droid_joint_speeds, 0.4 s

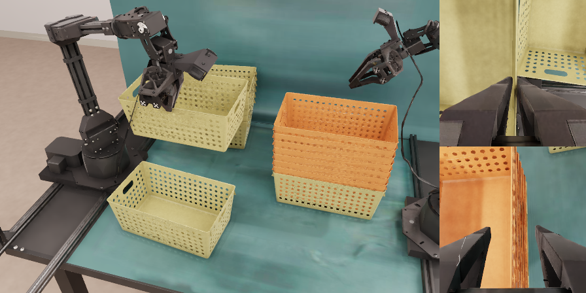R joints -60 -25 28 51 71 -66, 177 -195 315, -11 78 -62, 99 1 -16, 35. L joints -23 -11 -3 9 107 -18, -75 197 330, 15 -1 -99, -99 4 -15, 2. Camera -789 -166 807, 75 26 -60, 30 -95 -4

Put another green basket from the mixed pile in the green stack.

[-0.29, 0.13, -0.08, 0.07, 0.26, -0.32, 0.40, 0.36, -0.06, -0.13, 0.03, 0.13, 0.33, 1.00]
